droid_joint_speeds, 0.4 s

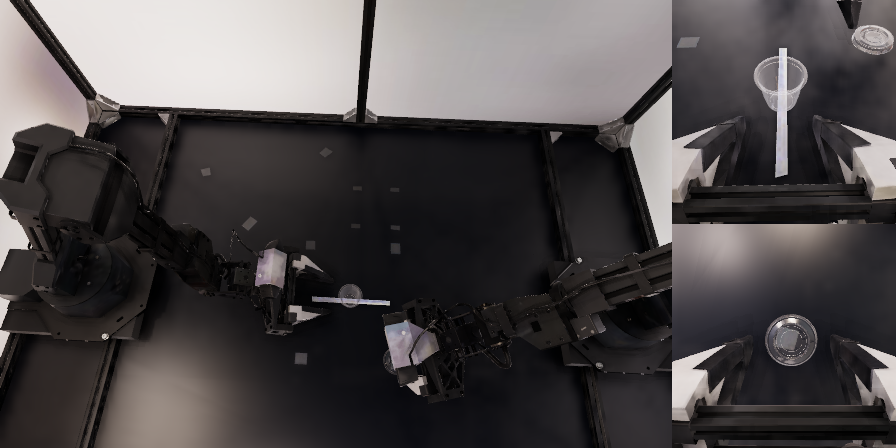R joints 15 7 43 -5 12 6, -98 -88 36, -11 45 -88, 97 25 0, 60. L joints 0 26 56 -1 -56 0, 7 46 23, 2 -90 -43, -100 -2 -1, 53. Camera -202 17 782, 42 2 -91, 6 -100 0

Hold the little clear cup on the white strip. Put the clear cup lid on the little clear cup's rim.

[0.00, 0.02, 0.01, -0.01, -0.03, 0.01, 0.01, 0.00, 0.08, -0.10, -0.01, 0.02, 0.00, 0.10]
